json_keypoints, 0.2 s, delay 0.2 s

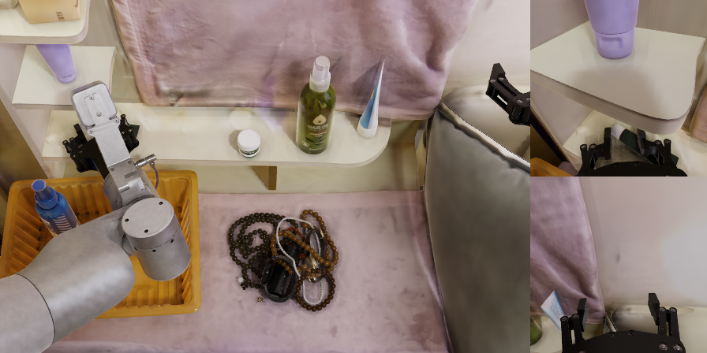R 570 -228 329, 96 12 -26, 13 -99 0, 71. L 627 304 123, 81 48 -33, 51 -86 1, 31. Camera 120 56 894, 49 1 -87, 2 -100 0
{"right": {"points": [454.5, -242.4, 359.3, 563.7, -182.7, 328.4, 575.3, -272.5, 328.7]}, "left": {"points": [529.7, 246.1, 162.3, 640.0, 282.4, 122.7, 613.9, 325.8, 122.3]}}

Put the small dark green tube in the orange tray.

{"left": {"points": [511.0, 226.2, 186.8, 618.3, 266.6, 143.7, 591.0, 308.3, 143.5]}}
